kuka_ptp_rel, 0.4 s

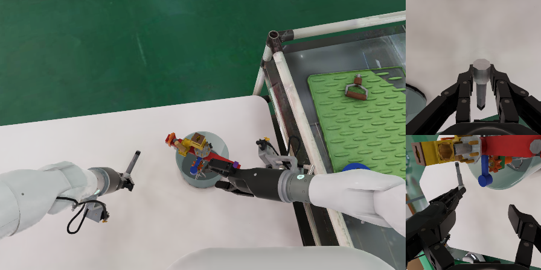R joints 111 -60 -150 70 -139 31 -131, 475 -22 204, 27 69 -67, -34 -58 -74, 70. L joints -105 65 136 -66 95 26 58, 508 241 64, 31 -5 -95, 37 92 7, 22. Camera 235 -3 1037, 40 1 -92, 2 -100 0

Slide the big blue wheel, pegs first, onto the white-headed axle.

R: PTP_REL {A1 0.67, A2 -0.21, A3 4.56, A4 1.11, A5 -3.60, A6 -4.91, A7 -11.48}
L: PTP_REL {A1 -0.35, A2 -3.64, A3 -2.21, A4 -2.05, A5 9.25, A6 -4.98, A7 9.05}
L: GRIP(0.0)
